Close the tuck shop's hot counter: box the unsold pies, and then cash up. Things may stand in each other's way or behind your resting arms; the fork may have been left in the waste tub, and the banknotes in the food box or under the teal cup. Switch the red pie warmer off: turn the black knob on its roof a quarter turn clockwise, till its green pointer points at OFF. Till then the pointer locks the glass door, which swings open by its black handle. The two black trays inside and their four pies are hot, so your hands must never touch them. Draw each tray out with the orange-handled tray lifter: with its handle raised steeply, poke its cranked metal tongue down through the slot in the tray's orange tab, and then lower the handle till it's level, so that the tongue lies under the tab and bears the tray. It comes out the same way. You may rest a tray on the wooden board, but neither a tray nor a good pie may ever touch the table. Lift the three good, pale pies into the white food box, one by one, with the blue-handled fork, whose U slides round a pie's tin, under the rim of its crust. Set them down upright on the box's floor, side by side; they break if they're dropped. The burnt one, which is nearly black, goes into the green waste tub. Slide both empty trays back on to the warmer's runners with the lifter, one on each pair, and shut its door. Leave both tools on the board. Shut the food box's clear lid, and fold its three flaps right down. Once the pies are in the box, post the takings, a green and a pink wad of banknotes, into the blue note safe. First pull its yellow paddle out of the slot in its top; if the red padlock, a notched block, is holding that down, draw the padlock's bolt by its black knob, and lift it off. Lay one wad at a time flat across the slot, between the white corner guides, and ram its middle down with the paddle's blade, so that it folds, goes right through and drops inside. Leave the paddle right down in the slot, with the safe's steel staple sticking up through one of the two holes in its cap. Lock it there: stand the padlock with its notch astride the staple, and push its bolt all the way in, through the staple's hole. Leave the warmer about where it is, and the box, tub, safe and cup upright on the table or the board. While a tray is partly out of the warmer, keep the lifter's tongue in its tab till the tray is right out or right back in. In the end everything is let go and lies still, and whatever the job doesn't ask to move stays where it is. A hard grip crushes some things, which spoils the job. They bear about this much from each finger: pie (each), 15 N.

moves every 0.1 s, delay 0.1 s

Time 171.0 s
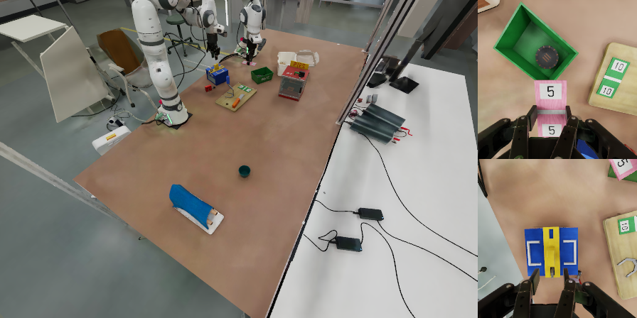C554 R458678624500600500563499423042e411558527 L524689623491599504462500408049e499560718

R502500504
hold
hold
hold
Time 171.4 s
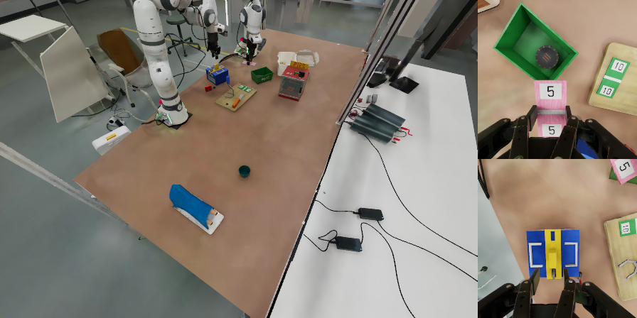C554 R459678625500600499563500423042e414559528 L524689623491599504462500408049e499560718

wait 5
R501514501
R502528502
R503538503
R503535503
R502526501
